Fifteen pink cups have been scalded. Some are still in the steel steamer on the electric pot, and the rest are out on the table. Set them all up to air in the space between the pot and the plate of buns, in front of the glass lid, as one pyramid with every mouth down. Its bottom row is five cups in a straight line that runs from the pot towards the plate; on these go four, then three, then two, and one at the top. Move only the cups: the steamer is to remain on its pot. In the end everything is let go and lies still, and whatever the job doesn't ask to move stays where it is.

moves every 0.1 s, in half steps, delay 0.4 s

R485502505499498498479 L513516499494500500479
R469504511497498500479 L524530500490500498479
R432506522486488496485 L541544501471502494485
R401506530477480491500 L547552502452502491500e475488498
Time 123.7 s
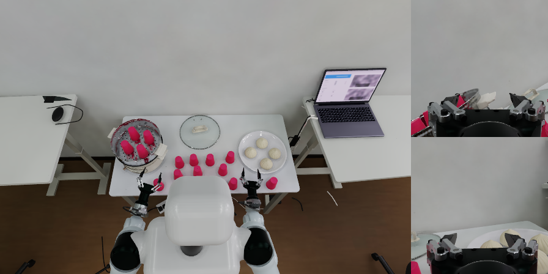C559 R567822388507507600599512493084e573789229 L430801378523491597588544483084e411785219

R394494534472472490500 L550536499450502488500e468492506
R395494535468468488500 L550532496450504491500
R402488537470468487500 L547530499451504489500
R404486539470468487500 L544526504451504489500
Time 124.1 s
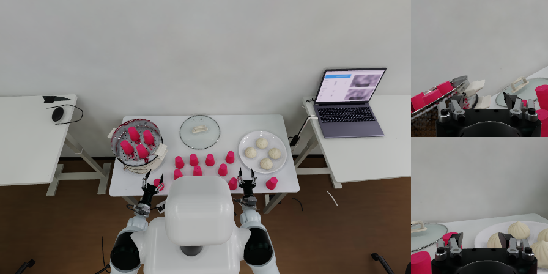C559 R558826391502516599600508497064e573790231 L434810379522507597590538477064e412786219

R401488541468468488500 L545530506451504489500
R398484544471468488500 L546530507451502489500
R402482546477472491500e599476690 L541526507464502492500
R407484546479476491500e641422730 L529544494464506502500e293414667
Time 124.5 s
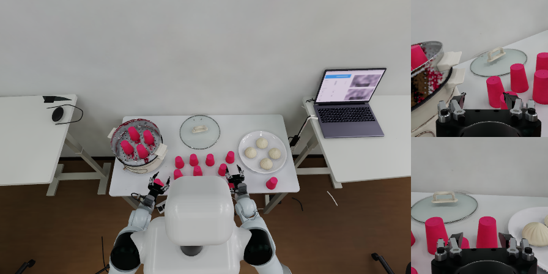C559 R538830396484542589599502517064e579793243 L443821378525542587591519464064e405787224

R449500533486480483500e613418685 L512542490476504505500e371430617
R485490534496488483500e557442620 L499520496491502508500e438456562
R496492520499496493500 L502506499
R498492510
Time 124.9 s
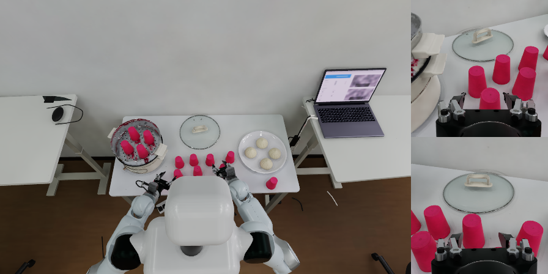C559 R515830401469561573594505535064e587796268 L451825380531561573592500461064e387787243

R503500503
hold
hold
hold
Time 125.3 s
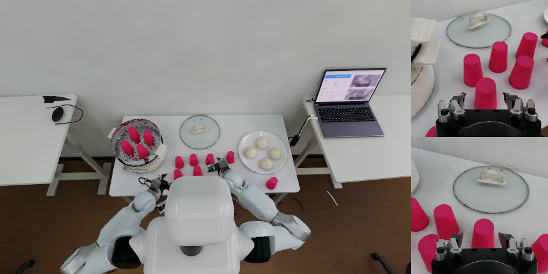C559 R510830405469567567591500542064e600786291 L452829379530567568592500460064e372779257

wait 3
R499510508 L505510506
R498522515 L510522515
R493546532e500490537 L522544531e504514547
R486562544e493490553 L529562546e508520564
R489558549 L525562547
R485542547 L521550545
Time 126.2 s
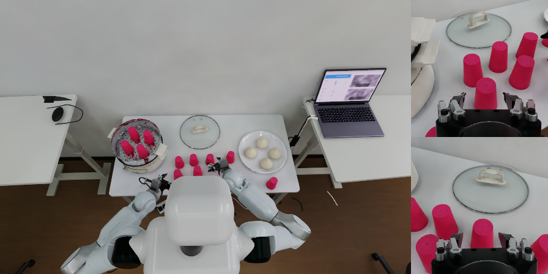C559 R511831406469567567591500542064e600786292 L452830380530567568592500460064e372779259

R482524531500500500492 L515530529499500498493e504506541
R486514517500500500492e499488533 L509518519500500500493e490492535
R491504508501498502475e508482525 L502508509501502502475
R501500504502498499479 L501504502500502500479
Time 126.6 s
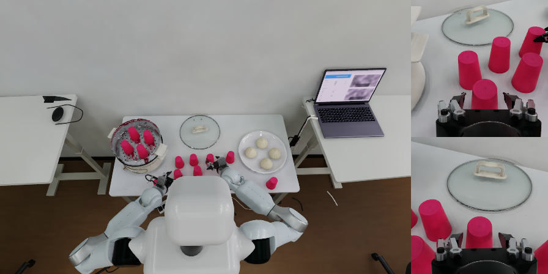C559 R509842414469567567591500542064e598785300 L457841388530567568592500460064e375783268

R507498505502500499486 L500500500500500500486
R501500502502500499490 L500500500500500500491
R501500502502500499490 L502500499500500500491
R500500500500500500490 L503500497500500500491
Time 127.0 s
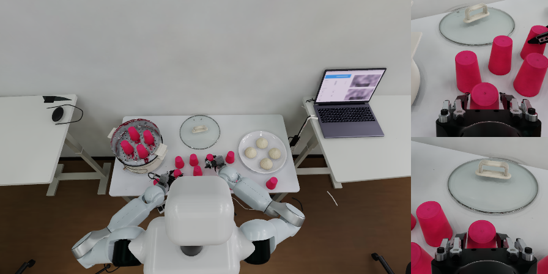C559 R506845417468567567591501542049e597784304 L459844392530567568592500460050e375784274

R500484500 L502484499
R500466500 L502468499
R500456503 L501458502
R500456506e520470523 L500458503e473470526
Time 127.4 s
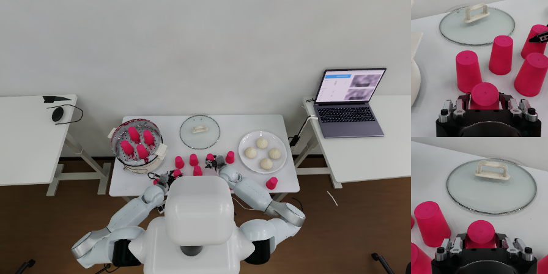C559 R507845417469567567591500542047e597784304 L458844392530567568592500460048e375784274

R500474503e517472522 L500474503e474472525
R504484505 L500486503
R501496502
hold
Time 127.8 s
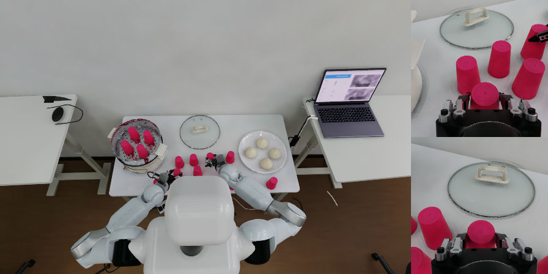C559 R507840416469567567591501542047e598783305 L459839391530567568592499460048e374783274

hold
hold
hold
hold
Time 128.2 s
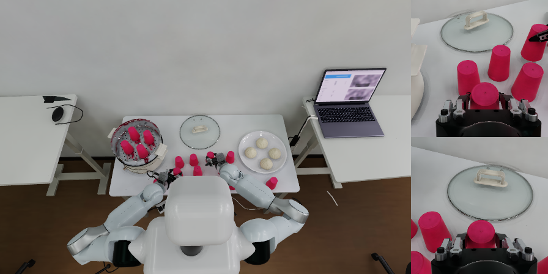C559 R507837417469567567591500542047e600780307 L459836391530567568592500460048e371780277

hold
R511496509500502500490 L501498502
R523496520500506500490 L504494502
R543496534500526500490 L507492502e486482523
R558496542499542498490e478512517 L508492503e484478530
R535516531498534501490e476510521 L504490505
R524534527500524500490 L508488503
R515542514500512500490 L510488502
R501540502 L511486504e488480529
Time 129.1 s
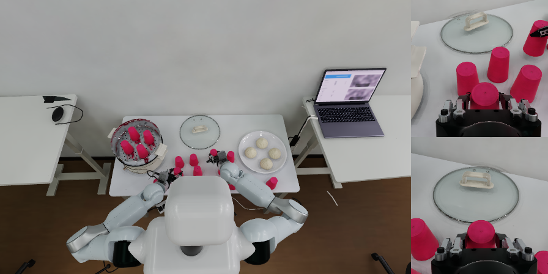C559 R514836422478567571595499530047e599780308 L459835392530567568592500460048e370778279

R500530497 L518476508499504498490e487474540
R500522497e504492510 L520466511
R499510498500500500515e505488512 L526460515501504502490
R506504500499500498515 L530460513502504499490e500488540
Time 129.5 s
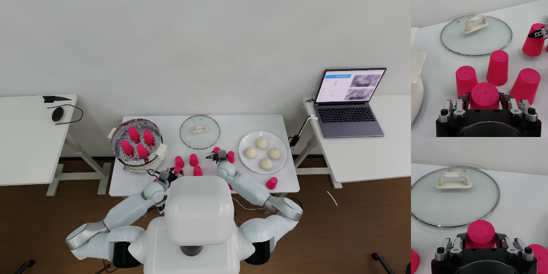C559 R518841426488567574599500516047e595783310 L461833392530567568592500460048e369777282

R508500503499500498512 L531458518502504499490e498480549
R506502500 L530462519501506502490
R506490492 L538464523500506500490
R507478481 L542468524502506499490
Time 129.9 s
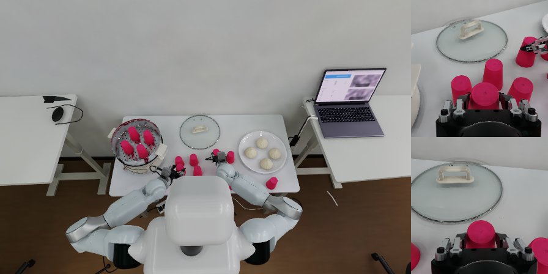C559 R518844426487567573599500516053e595782311 L465827394531567567591499458048e369775289

R523450459501498502500 L542468530502506499490e513484560
R539432445503496500500e569448464 L539470530500506500490e509474569
R583442443511480501500e610404431 L567478559501510502490
R613458450520466504500 L598490579501514502490
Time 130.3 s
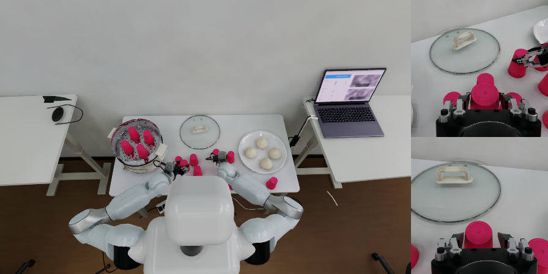C559 R518843425488567573599500516061e597780311 L472820398534567566589499455048e370773298

R645496453517470498500 L601512592500514500490
R639514459515474495500 L584528597501514502490e568478600
R599520470509484495500 L555574579500512503490e548472577
R572524480503494495500 L535606562500510503490
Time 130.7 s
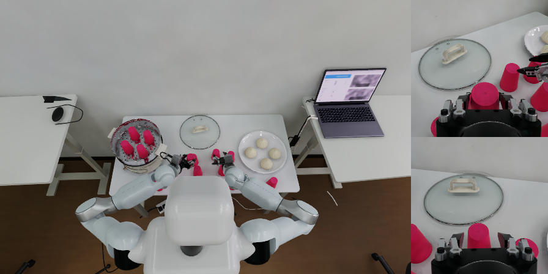C559 R523830416475561575596504528061e609770303 L484815406538567564586499449048e376772311

R529512488 L516620534497506505490
R516510494 L510606521
R503504497 L508574509e522500516
R502504499 L507556499e513494515
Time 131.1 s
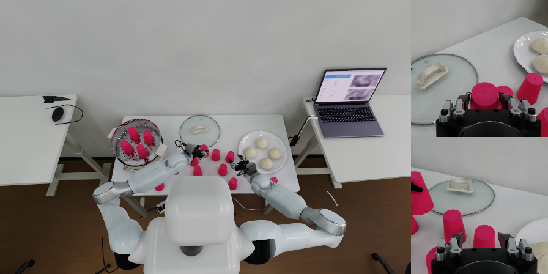C559 R543830410463553576590500544061e623751290 L501823422546565560580499440048e389771328

R502504499 L504530502
R502504499 L503516503
R500502497 L501508502500502500516
L502504499500502500516
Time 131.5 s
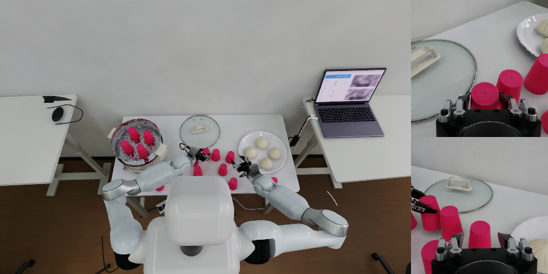C559 R546831409463553576590500544061e624750289 L503841425546567559579499439048e395773331

L500502500500500500512
hold
hold
hold
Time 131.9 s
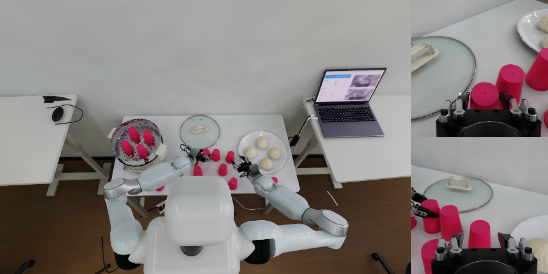C559 R546831409463553576590500544061e624750288 L504844426546567558579500439054e396772332

hold
L493490492
L487478485
L464452468499502498500e444462488
L447434454499506498500e421446479
L417434450503520500500
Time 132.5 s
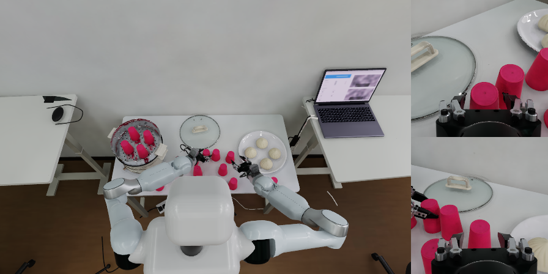C559 R546831409463553576590500544061e624750288 L504843425546567559579500439061e395771332

L406448441502536499500
L398472453501532502500
L410484464501526502500
L445494471498518501500
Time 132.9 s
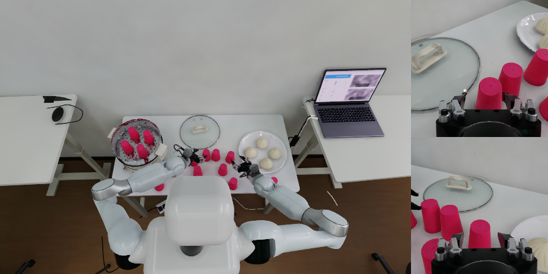C559 R546831409463553576590500544061e624750288 L495834419548567557577499436061e384764328

L458498486498508501500
L486498493
L493502498
hold
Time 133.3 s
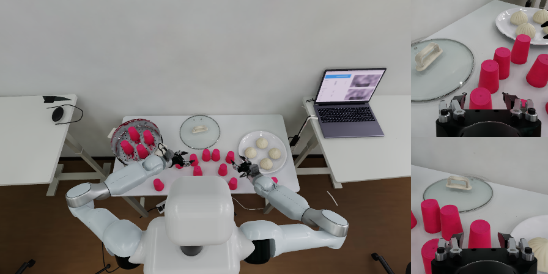C559 R546831409463553576590500544061e624750288 L477829410559567546562499421061e368752318

hold
R497510508 L505510503
R492520515 L512522508
R481540535 L529546518
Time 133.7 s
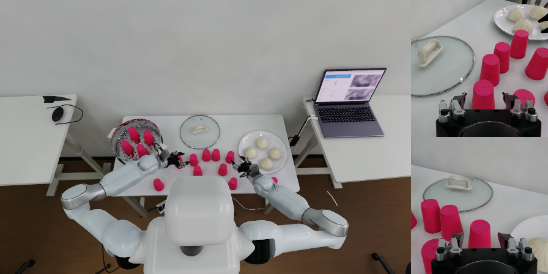C559 R546831409463553576590500544061e624750289 L474829409560567544560499420061e366750317

R471554552 L539566527
R466548556 L539564527
R465536551 L531552526
R475518538500500503495 L519534518500498500495
R481510524498500501495 L512522511500498500495
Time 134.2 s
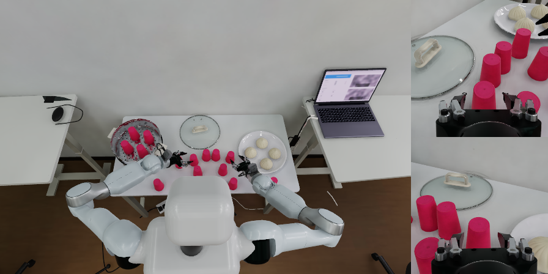C559 R545837413463553576590499544061e622755291 L478834411560566544559499419061e370753320

R491502514500500500477 L503512503500500503477
R495500507501500502479 L503504500500500500479
R498500504501500502485 L500502500500500500486
R498500501500500500490 L500500500500500500491
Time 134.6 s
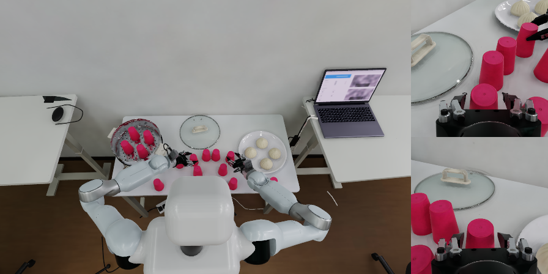C559 R540844421463554576590500544059e616764297 L484842416560566544560499420059e377758325

R497500500500500500491 L500500500500500500491
R497500500500500500491 L500502500500500500491
R498484501 L500484500
R498468501 L500468500
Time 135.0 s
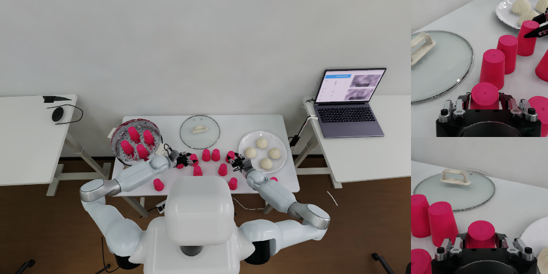C559 R540844422463553576590500544047e615764298 L484843416560567544560500420048e377758326

R500456503 L501456502
R505454506 L501458502
R505470506 L501474502
R507486505 L501488502
R505496503 L500498500
R504496502
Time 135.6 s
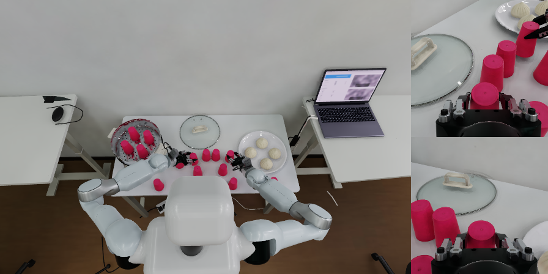C559 R539839421462554575590500544047e616763297 L484838416560567544560499420048e376757325

R504496502
R504496502
R503496503
hold
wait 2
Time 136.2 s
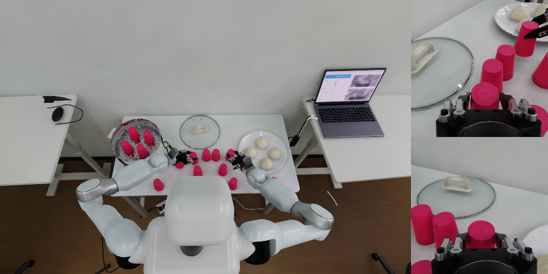C559 R539837422463554576590500544047e617761297 L484836416560567544560500420047e375756325

R494496511500504500490 L502496514500496500490
R486494520500508500490 L504494529500492500490
R477498523501524502490 L507496539500474500490
R477506520501542502490 L507500542500458500490
R466522503498546504490 L520520520499458498490
R459530496498546507490 L523534509499462498490
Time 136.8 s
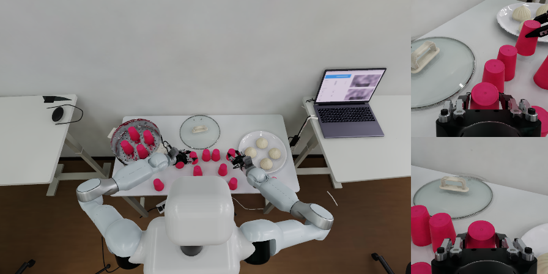C559 R540836423465554577591499542047e616763298 L484836418559567545561499421047e376757325

R464534495500526506490 L518540500499480498490
R462538493498506504490 L519534497
R489534496 L501526504e508498509
R492524497e488516492 L502520499e505494509
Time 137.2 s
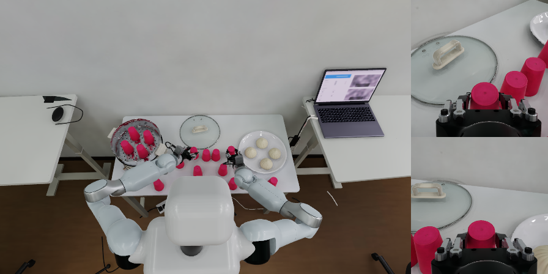C559 R541837427491553584599498512047e609772301 L484837426543567560581501441047e381763327

R495514497500498500515e492512491 L503508500500500500516
R496510495498500501515 L503504500500500500516
R499506496498500501512 L503502500500500500512
R497504497
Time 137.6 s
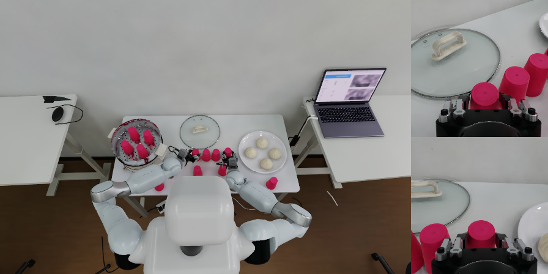C559 R537842427496553585600499505047e602779302 L486843426541567562584499446047e385768327

R497504497
R497504497
R499504498
R499490487 L494488490
